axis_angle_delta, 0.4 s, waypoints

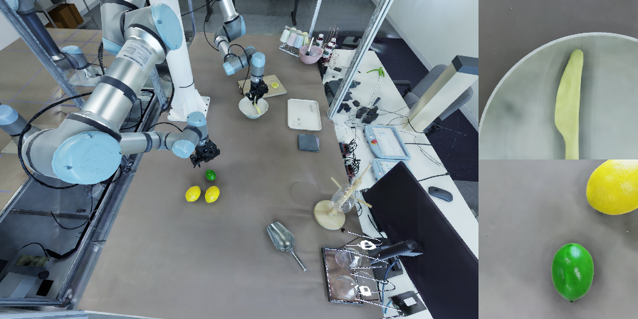R 207 -524 100, 0 0 -100, -74 -68 0, 78. L 456 -3 88, 0 0 -100, -92 -39 0, 20. Camera 423 -1134 997, -4 58 -81, 100 7 1

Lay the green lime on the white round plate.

right position: 0.0 0.0 0.0; gripper: 7.8
left position: -0.2 -0.1 1.1; rotation: -0.83 0.14 -0.54 0.1; gripper: 3.0
